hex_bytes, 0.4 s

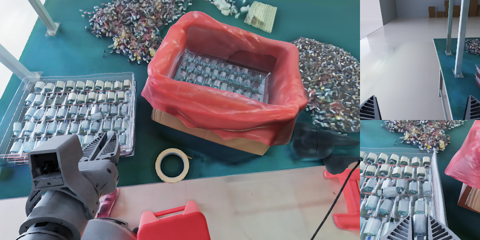R -155 405 150, -5 63 77, 99 -6 11, 18. L -696 271 -94, -12 35 93, 99 3 12, 119. Camera 547, 5 89 45, 100 -6 0

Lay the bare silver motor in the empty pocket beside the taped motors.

9675D39777F37E87F4E6780080080080080080002D
